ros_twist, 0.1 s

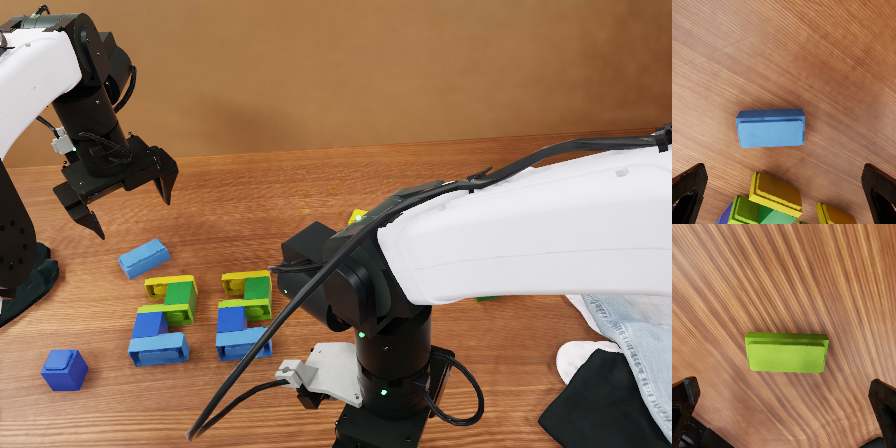R 174 -91 56, -7 -6 -100, 88 -47 -3, 93. L 504 217 86, 7 -3 -100, 59 -81 6, 93. Camera -56 -36 543, 75 -3 -66, -6 -100 -3

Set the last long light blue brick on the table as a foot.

right_twist: {linear: {x: 0.000, y: 0.000, z: 0.000}, angular: {x: 0.00, y: 0.00, z: 0.00}}
right_gripper: {position: 0.093}
left_twist: {linear: {x: 0.000, y: 0.000, z: 0.000}, angular: {x: -0.01, y: -0.05, z: 0.00}}
left_gripper: {position: 0.093}
